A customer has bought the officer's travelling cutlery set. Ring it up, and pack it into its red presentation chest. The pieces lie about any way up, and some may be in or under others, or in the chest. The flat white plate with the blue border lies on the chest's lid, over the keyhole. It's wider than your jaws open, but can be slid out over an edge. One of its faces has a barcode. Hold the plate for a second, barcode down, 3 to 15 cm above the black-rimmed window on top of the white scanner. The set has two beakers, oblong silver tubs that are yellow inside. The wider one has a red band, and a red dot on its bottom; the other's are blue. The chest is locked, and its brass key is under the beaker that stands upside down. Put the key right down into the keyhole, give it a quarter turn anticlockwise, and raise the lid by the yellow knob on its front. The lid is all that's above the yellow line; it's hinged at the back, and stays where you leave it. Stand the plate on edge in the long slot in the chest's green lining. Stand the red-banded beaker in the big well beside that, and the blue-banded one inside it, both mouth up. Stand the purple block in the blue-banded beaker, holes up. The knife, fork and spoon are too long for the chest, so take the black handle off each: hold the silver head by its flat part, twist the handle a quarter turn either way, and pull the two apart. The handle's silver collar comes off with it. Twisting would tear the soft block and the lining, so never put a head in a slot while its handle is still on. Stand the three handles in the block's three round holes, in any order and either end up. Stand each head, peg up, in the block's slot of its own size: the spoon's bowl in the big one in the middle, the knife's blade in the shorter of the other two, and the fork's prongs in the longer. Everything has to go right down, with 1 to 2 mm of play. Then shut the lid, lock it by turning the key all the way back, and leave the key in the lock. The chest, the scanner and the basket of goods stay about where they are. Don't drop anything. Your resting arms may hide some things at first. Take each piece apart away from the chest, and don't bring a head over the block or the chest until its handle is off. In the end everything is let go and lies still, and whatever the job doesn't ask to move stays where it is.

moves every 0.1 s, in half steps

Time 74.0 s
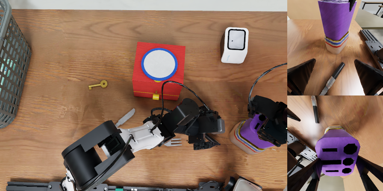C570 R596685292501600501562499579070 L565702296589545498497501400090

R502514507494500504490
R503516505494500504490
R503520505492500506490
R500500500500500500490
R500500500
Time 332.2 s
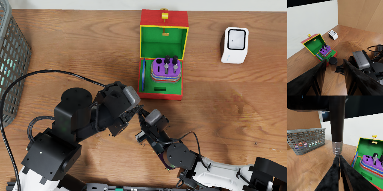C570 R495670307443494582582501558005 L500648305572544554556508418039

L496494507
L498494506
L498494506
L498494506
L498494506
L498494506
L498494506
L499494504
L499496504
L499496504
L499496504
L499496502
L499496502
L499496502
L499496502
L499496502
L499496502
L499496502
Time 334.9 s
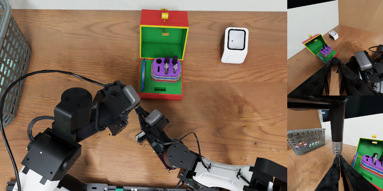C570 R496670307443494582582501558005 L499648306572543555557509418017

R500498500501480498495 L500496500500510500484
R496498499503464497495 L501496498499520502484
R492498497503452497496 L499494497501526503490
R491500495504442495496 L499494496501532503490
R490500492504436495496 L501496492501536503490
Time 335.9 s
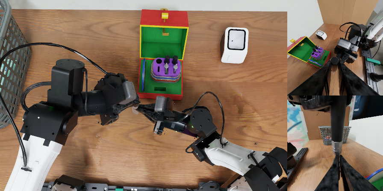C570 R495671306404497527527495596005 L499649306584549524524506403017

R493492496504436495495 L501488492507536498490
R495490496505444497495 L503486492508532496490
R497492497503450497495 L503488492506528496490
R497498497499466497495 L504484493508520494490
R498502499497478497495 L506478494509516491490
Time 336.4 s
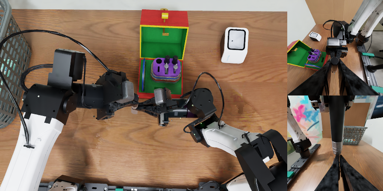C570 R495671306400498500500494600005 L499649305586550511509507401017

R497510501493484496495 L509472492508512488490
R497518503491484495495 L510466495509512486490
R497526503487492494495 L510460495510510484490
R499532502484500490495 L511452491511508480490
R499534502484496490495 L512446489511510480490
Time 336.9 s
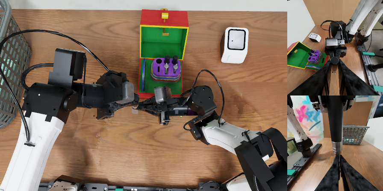C570 R495671306400499498498496600005 L499649305586549510507509401017

R499536502486490491495 L513444487509514480490
R498540499485494493496 L513442485511512480490
R497544501485500493496 L513438487511508479490
R499544502485496493496 L513436485511510479490
R498546499485490493495 L512438483509514480490
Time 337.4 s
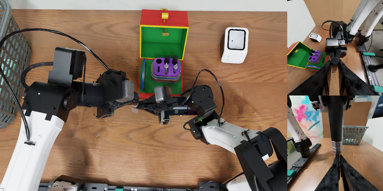C570 R495672307400499498498496600005 L499648306587549511507509401017

R499546496485494493495 L512438483508510482490
R499538497489500494495 L511444485508506484490
R499522497497496497495 L507466485501506490490
R498516499500490500495 L503472484496506494490
R497516501504494501495 L503472486495504496490
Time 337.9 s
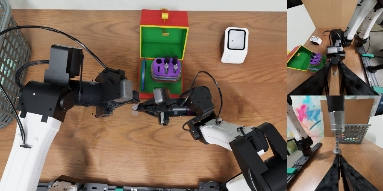C570 R495675306400499496496496600005 L500643305588546510506511401017

R496520505502498501496 L503476492497502497490
R497520508502500501495 L501476496496500499490
R498526506 L501474496
R498532506497498497495 L503470499500500500490
R498534506497498497495 L503470497
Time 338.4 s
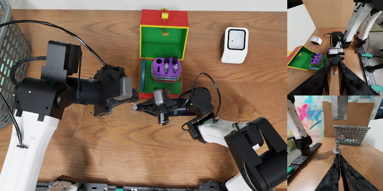C570 R495675306400497495496492600005 L499640305587548511506511401017

R499530504 L501482496496500499490
R499526502 L502496494494500498490
R499522502 L502500494492500497490
R499522502 L504498495493500496490
R499522502 L504498495493500496490
R499522502 L504498495493500496490
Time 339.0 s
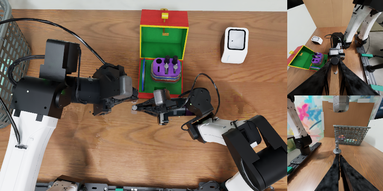C570 R495676306400497495496492600005 L499639305587549511507511401017

R499522502 L502498494493500496490
R500516500 L502498494493500496490
R500510500 L504498493493502496490
R500504500 L504500493493502496490
R500504500 L504498493493502496490
L503498492493500496490
L504498493493502496490
L503498492493502496490
L503498492493502496490
L504498493493502496490
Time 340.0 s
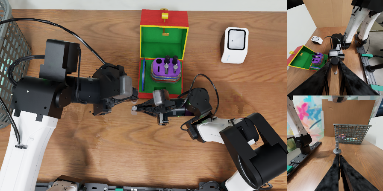C570 R495678307400498495495493600005 L499639305587549511507511401017

L504498493493502496490
L504498493493502496490
L504498493493502496490
L504498493493502496490
L503498492493500496490
L502498494493500496490
L503498492493500496490
L504498493493502496490
L504500493493502496490
L504498493493502496490
L503498492493502496490
R524500516499510497495 L503498492493500496490
R546502532497518495495 L504498493493502496490
R585496554499530491495 L504498493493502496490
R611482567502538488495 L504498493493502496490
R623474575508544488495 L509510516493496496490
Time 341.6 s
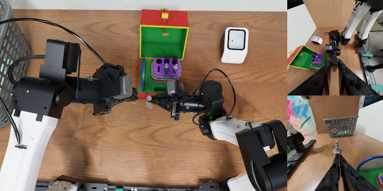C570 R509682317401508513514505599005 L499639305587548512507513401017

R621476574513542485495 L517522537491492495490
R619492578510542482496 L528546568485486495490
R617496586513544481495 L537566586479480495490
R609494589519542481496 L541578598474476496490
R602502587517538480495 L540582600470472494490
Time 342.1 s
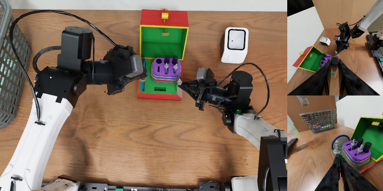C570 R534687332411521541544508590005 L505646325587544524517518403017

R581506573512532483495 L542582603468472494490
R564512561508526484495 L540582602468470494490
R537502542508516490495 L541582604470470494490
R521488530511508493495 L541580604472470495490
R510482520510504495495 L538574599477472494490
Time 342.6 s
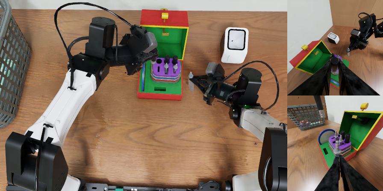C570 R542692339419527552555505583005 L513663349583544535535508407017

R508478520509502497495 L536556594483474494490
R507480517509502497495 L526546566487480496490
R507478517509502499495 L520546541487486496490
R507480517509502499495 L513552517489492496490
R507480517507502498495 L510560501488496498490
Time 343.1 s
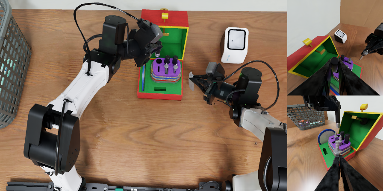C570 R543692339419527552555504584005 L517673362580543542545505411017

R507480517507502498495 L508540494490500499490
R507480517509502499495 L511520497492500497490
R508480515509502499495 L511504497495500496490
R508480515509504499495 L512502496495502496490
R508480515509502499495 L510506495492502497490
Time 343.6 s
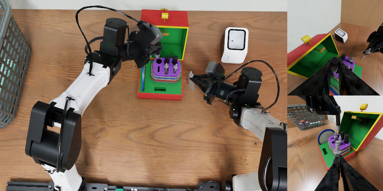C570 R543691339419527552555504583005 L517675362579543543546504411017

R506480515509502499495 L510506495494502498490
R506480515507502498495 L510504495494502498490
R506482515507502498495 L510504495494502498490
R506480515507502498495 L510504495494502498490
R506480515509502499495 L510504495494502498490
R506480515509502499495 L510506495494502498490
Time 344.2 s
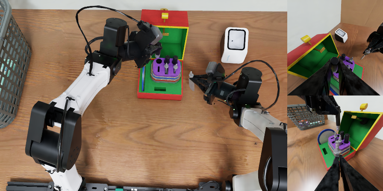C570 R543692339419527552555505583005 L517676362579544542545504411017

R506480515509502499495 L510504495494502498490
R506480515509502499495 L508502496
R506480515509502499495 L505498497
R506480515509502499495 L505498497
R506480515509502499495 L505498497
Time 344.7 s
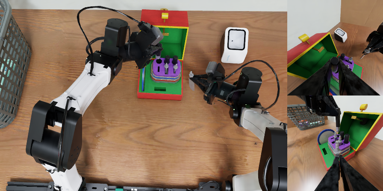C570 R543691340419527552555504583005 L517676362579544542545503411017

R506482515507502498495 L505498497
R505486510 L505498497
R503490505 L505498497
R501494503 L505498497
R501494503 L504498499
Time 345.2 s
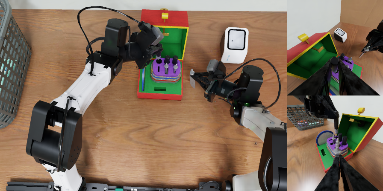C570 R543690341420526553556502583005 L518676362579544541545502411017

R501494503 L504496499
R501494503 L502496501
R501494503 L503494499
R500496500 L502494501
L502494501
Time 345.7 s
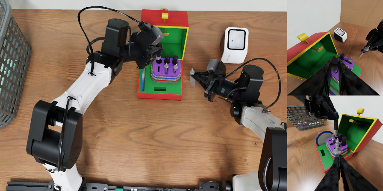C570 R543689341420526554556501583005 L518677362580544541545501411017

L503494499
L505498497499504496490
L508500496497506495490
L508500496497504495490
L505498497
L504498499
L504504499503504499490
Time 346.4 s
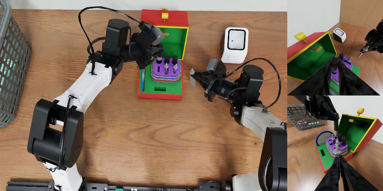C570 R543689341420526554556501583005 L518677361581544540545499411017

L503510499
L503514499499504502490
L503514497
L503512499
L503512499502506501490
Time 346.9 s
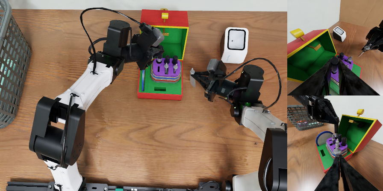C570 R543689341420526554556501583005 L519680361581545538544497410017

L503514499
L503514499502506501490
L502512501504506501490
L502512501504506501490
L502514501504506501490
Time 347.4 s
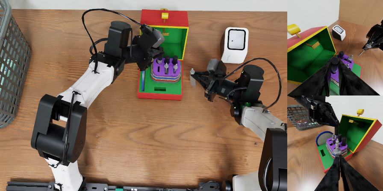C570 R543689341420526554556501583005 L519682361581546537543496410017

L502518501
L500522500501504503490
L500528500
L500532500
L500500500500500500490
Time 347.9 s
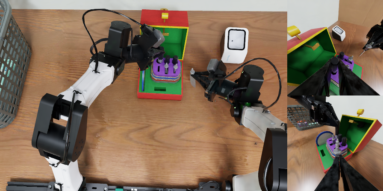C570 R543689341420526554556501583005 L520682362582545537542497409017

L500500500
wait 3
L498492499503500499490
L499482497504500499490
L496484499
L494484500504496501490
L494484500504496501490
L492484499503494503490
L492488499503496503490
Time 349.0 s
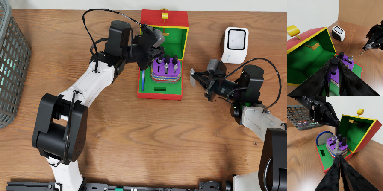C570 R543689341420526554556501583005 L520682362581545536542497409017

L493492502
L493490502
L493490502
L493490502
L493490502
L494490500
L494490500
L494490500
L494490500
L494490500
L494490500
L494490500
L496492501
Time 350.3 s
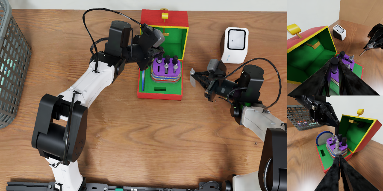C570 R543689341420526554556501583005 L519683362580547538544497410017

L498490499
L499488497
L499488496
L499488496
L499488496
L499488496
L499488496
L499490496
